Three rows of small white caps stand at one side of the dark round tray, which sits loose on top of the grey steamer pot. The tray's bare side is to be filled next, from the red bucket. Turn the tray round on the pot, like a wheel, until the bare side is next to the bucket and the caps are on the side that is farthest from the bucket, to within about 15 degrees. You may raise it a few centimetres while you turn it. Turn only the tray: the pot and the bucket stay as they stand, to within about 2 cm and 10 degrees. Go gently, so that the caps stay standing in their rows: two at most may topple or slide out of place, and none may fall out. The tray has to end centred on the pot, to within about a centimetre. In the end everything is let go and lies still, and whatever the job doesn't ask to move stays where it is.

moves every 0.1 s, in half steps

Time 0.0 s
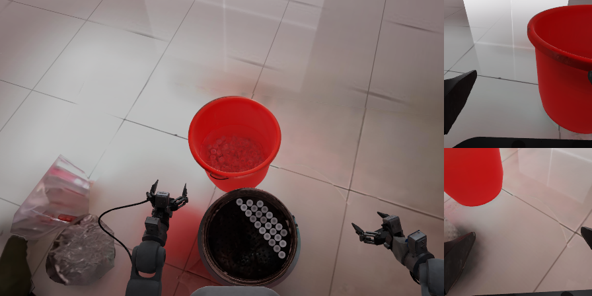C561 R616788349465559573592505539102e623742201 L451786379511528595599502488102e435781217

R492494497500492494500
R484486493501484488500
R461474486500464476489
R442470478500450466489e556418522
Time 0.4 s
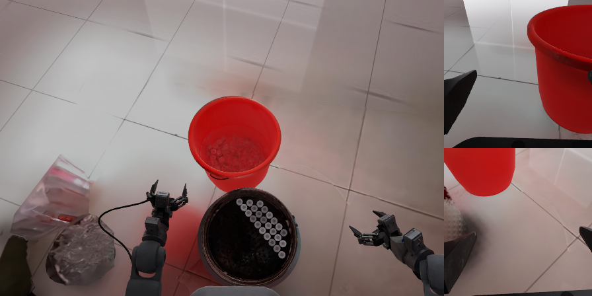C561 R610785347460563567583494555097e628736203 L451786379511528595599502488102e435781217

R426466473499434458480e561406538
R415472463497424454486
R416470465499420452479
R416472465501420452485
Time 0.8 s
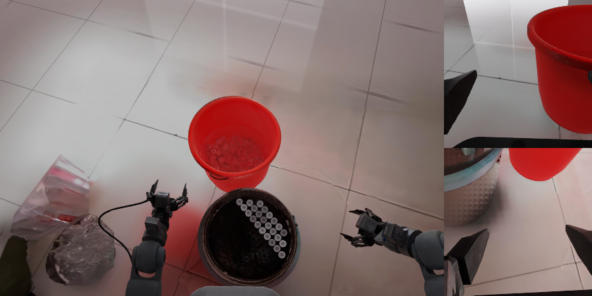C561 R592780340454578542537474589074e639718214 L451786379511528595599502488102e435781217

R416478467503418452479
R418482469503418454486
R422486469505418454479
R424490469507416453485
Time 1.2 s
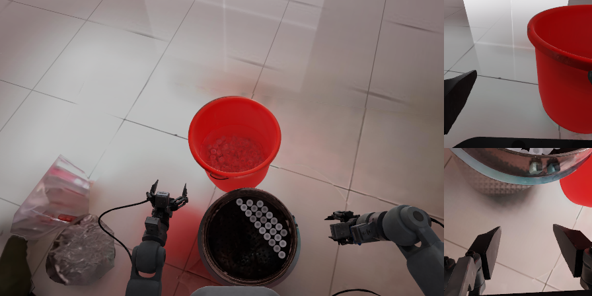C561 R575777332465592520472469591051e645701234 L451786379511528595599502488102e435781217

R426498469505414456479
R430506470505414458485
R438514472505416460480
R442516474505416460486
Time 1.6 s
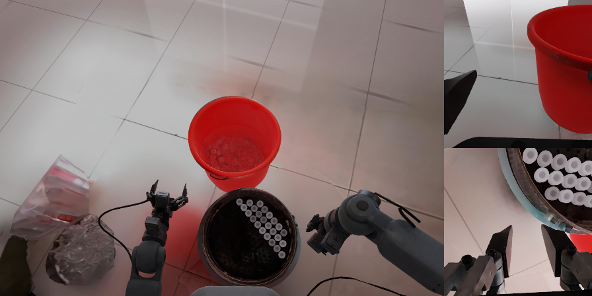C561 R562780325486599510418483554028e642683257 L451786379511528595599502488102e435781217

R451516479504426466491
R457516483502434472500
R471512488501456480500
R479508491501472488500
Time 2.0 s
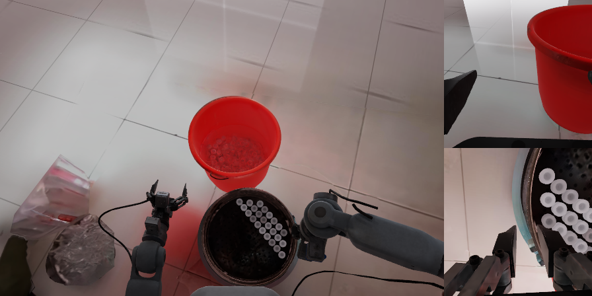C561 R556783321501600509402499518022e633672275 L451786379511528595599502488102e435781217

R490504497502486494500
R496502496
hold
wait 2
R498510502
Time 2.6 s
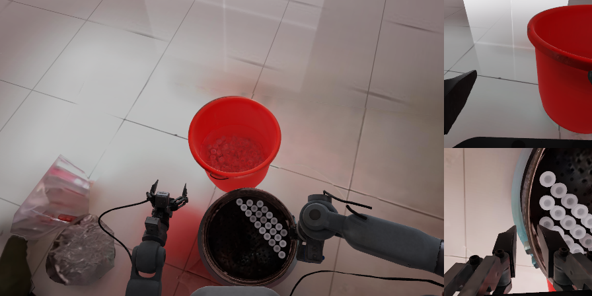C561 R556783320502600510401501514022e631671278 L451786379511528595599502488102e435781217

R498520502504500500500
R498540504
R498554502502500500500
R500562504
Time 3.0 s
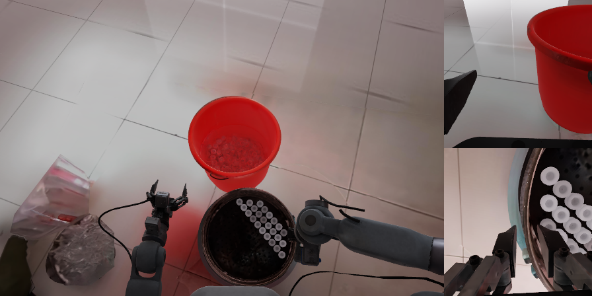C561 R555791322502599513401501514022e630673281 L451786379511528595599502488102e435781217

R502560504
R502552506
R502542506
R502528504
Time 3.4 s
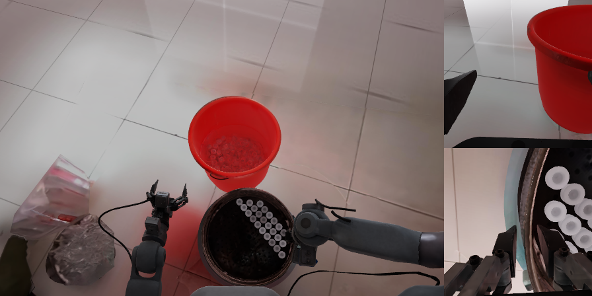C561 R555801323502599512401501514022e629676286 L451786379511528595599502488102e435781217

R502518502
R502508502502500500478
R500504502502500500478
R500502498500500502487
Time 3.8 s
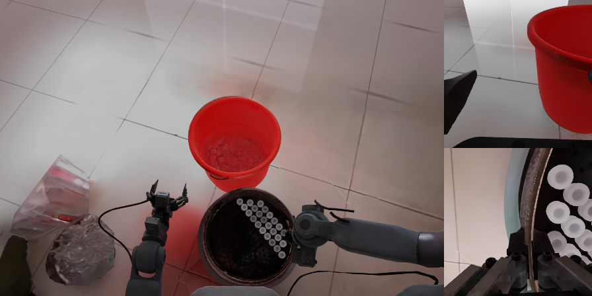C561 R555802324502599513401501514004e628677286 L451786379511528595599502488102e435781217

hold
hold
hold
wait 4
R500498498
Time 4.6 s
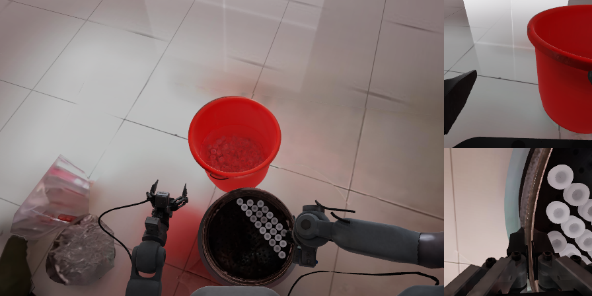C561 R556802324502599513401500514004e629677286 L451786379511528595599502488102e435781217

R500494498498500500497
R500486500496500500497
R498478504494500500497
R499470508494500500497
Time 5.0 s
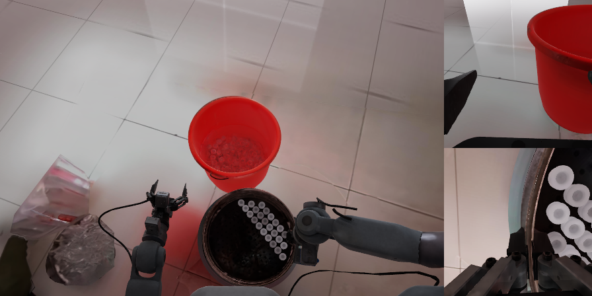C561 R556800322502600508401501514004e629676285 L451786379511528595599502488102e435781217

R497464516496500502497
R495464518498500502497
R495466516498500502497
R497474514
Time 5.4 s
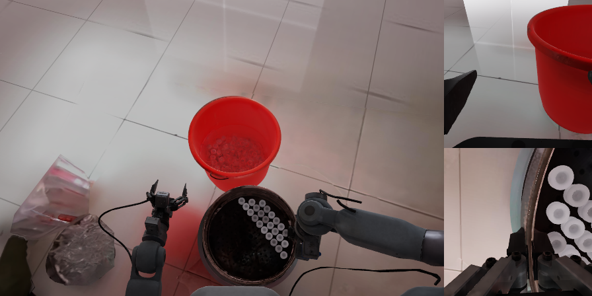C561 R556795322501600504401501514004e629674284 L451786379511528595599502488102e435781217

R495480514
R495488510
R495490508
R495492508
R495492508
R495492508
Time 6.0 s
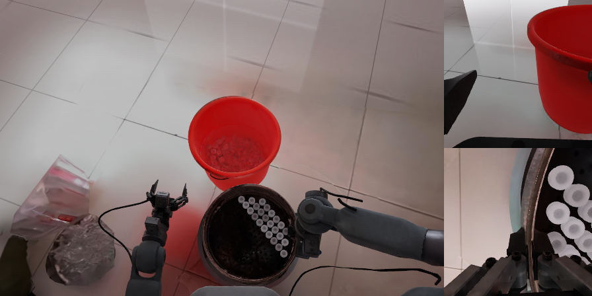C561 R556794323501600504401501514004e629674284 L451786379511528595599502488102e435781217

R496492506
R498496504
hold
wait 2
R498500494498504500497
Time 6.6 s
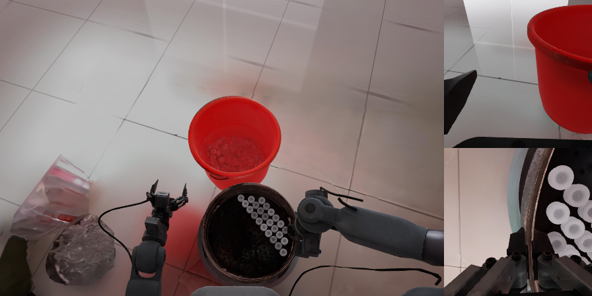C561 R556793323501600504401500514004e629674284 L451786379511528595599502488102e435781217

R497500486498508500497
R494502474500518502497
R491504460500526504497
R485506449500534504497
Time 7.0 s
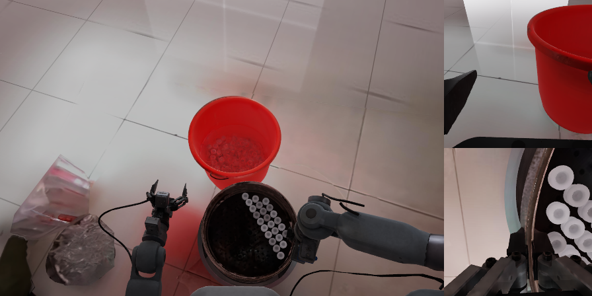C561 R554794320500600505404499526004e630674282 L451786379511528595599502488102e435781217

R480506439498538502497
R472506434498542504497
R466506434500546504497
R456506439500548504497
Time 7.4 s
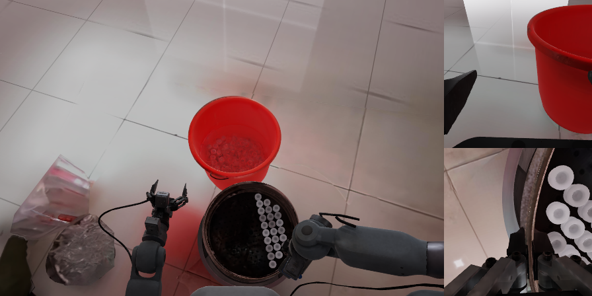C561 R548795308499600505421496561004e630676283 L451786379511528595599502488102e435781217

R450506439500546504497
R446506445500546506497
R443506452500548506497
R437504460502548504497e294290593
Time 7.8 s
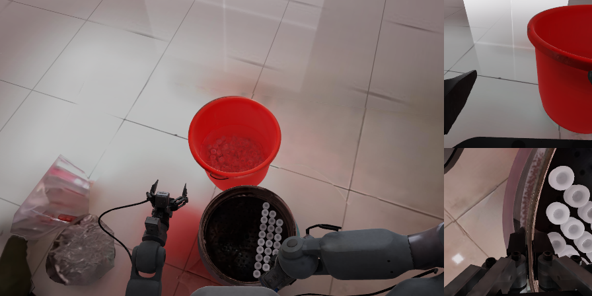C561 R534796296493600501442495581004e621673293 L451786379511528595599502488102e435781217

R454502477508558495497e261292584
R459506493509572491497e274350569
R454506497511580491497e302410563
R442506504511582491497e327454559
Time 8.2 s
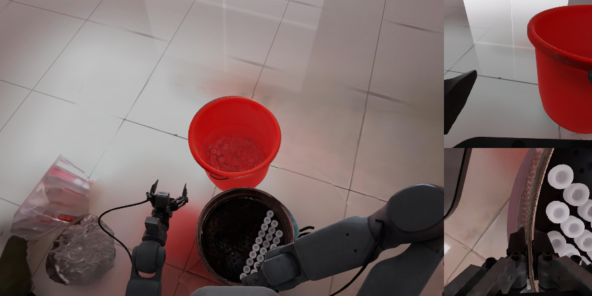C561 R524796292492600502470495595004e594653304 L451786379511528595599502488102e435781217

R432506504510582493497e339478552
R423506511508580495497e349490546
R417504513508576497497e366502539
R415502522506570500497e394516533
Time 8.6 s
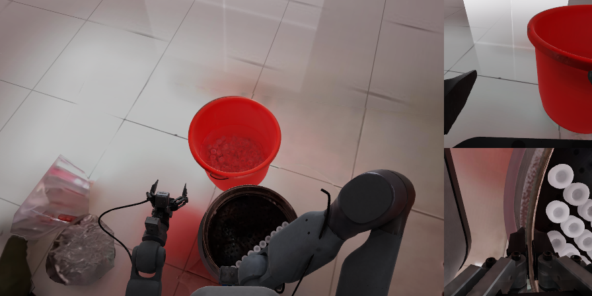C561 R512796294497600507516493598004e573651311 L451786379511528595599502488102e435781217

R416502527504562502497e426530529
R426500533504548504497
R436500536504542506497
R452500533502536504497e498550526
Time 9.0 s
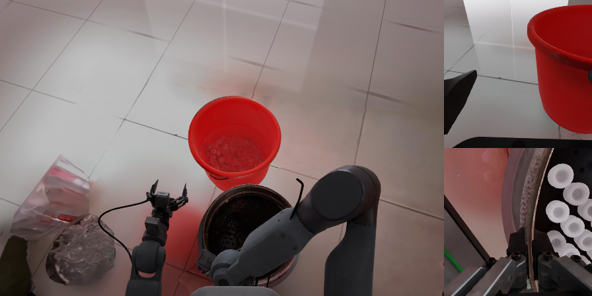C561 R499796300498599510550492586004e562656315 L451786379511528595599502488102e435781217

R462500531502530502497e512562531
R471502520500522502497
R481502513500514502497
R493502510502506500497e515532513
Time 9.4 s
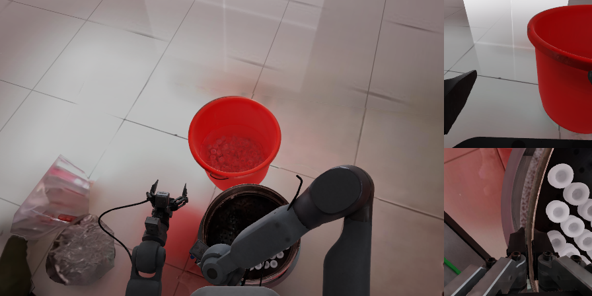C561 R495796303498599510561493579004e563663319 L451786379511528595599502488102e435781217

R500502506e517530511
hold
hold
hold
R500506502
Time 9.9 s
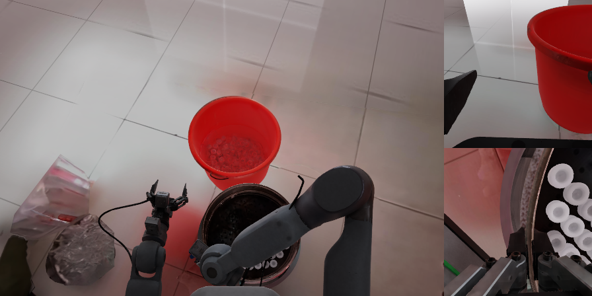C561 R495796303498599511562493578004e565668321 L451786379511528595599502488102e435781217

R500512502502500500497
R500522502506500500497e507558520
R500528500508500497497e510578523
R497534490504500500497
